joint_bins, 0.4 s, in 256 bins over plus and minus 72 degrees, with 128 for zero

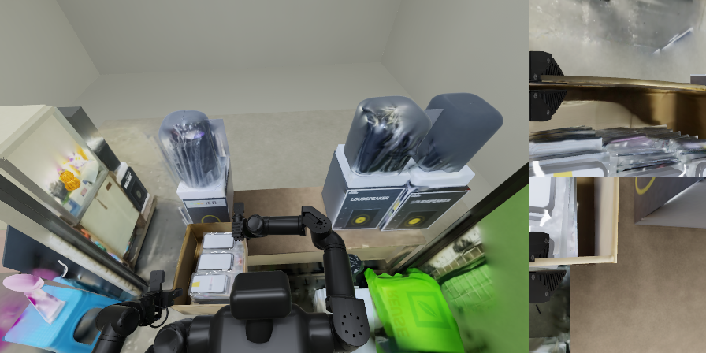R joints -89 -10 101 -88 -157 5 -74, 458 83 240, 26 0 -97, 2 -100 1, 7. L joints 71 40 69 -148 97 65 25, 215 395 215, 40 -1 -92, 1 -100 2, 7. Camera -73 -33 1329, 66 0 -75, -3 -100 -3

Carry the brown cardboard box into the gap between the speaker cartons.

125 128 126 127 125 129 126 0 130 129 137 127 139 130 132 0
